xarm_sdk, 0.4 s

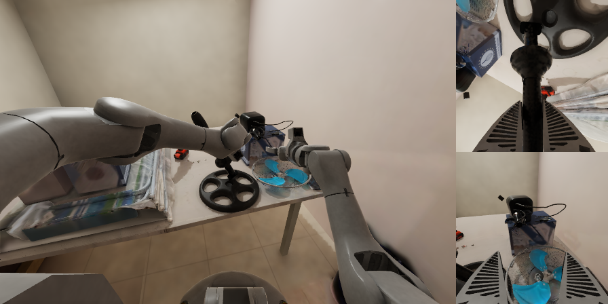R 523 -222 267, 91 2 -41, 3 -100 0, 119. L 553 89 265, 79 27 -55, -55 72 -43, 38. Base. Camera -236 27 691, 86 0 -50, 0 -100 0
right.set_servo_cartesian([522.8, -222.0, 267.0, -179.6, -65.6, 1.1])
right.set_gripper_position(842)
left.set_servo_cartesian([552.8, 89.0, 265.1, -141.8, 45.3, -113.5])
left.set_gripper_position(267)
base.move(0.0, 0.0, 0.0)

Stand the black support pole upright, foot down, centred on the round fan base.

right.set_servo_cartesian([522.6, -222.0, 267.0, -179.6, -65.7, 1.2])
left.set_servo_cartesian([550.5, 60.3, 274.3, -155.3, 54.1, -134.6])
left.set_gripper_position(0)
base.move(-0.1, 0.1, 0.0)
